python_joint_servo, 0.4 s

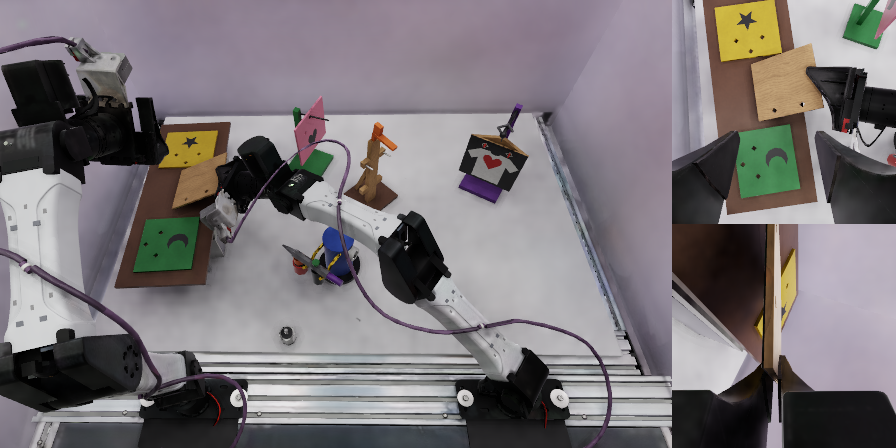R joints 52 153 143 -13 -17 -103, 442 286 155, 30 87 -38, 4 39 92, 5. L joints 14 78 98 -56 16 11, 348 352 339, 81 -8 -58, -8 -100 1, 64. Camera -133 7 827, 54 2 -84, 1 -100 -3
right.servo_j([0.903, 2.673, 2.494, -0.233, -0.301, -1.791])
right.gripper.move(0.005)
left.servo_j([0.245, 1.364, 1.708, -0.985, 0.277, 0.188])
left.gripper.move(0.064)

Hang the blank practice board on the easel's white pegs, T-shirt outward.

right.servo_j([0.902, 2.665, 2.488, -0.214, -0.302, -1.793])
right.gripper.move(0.000)
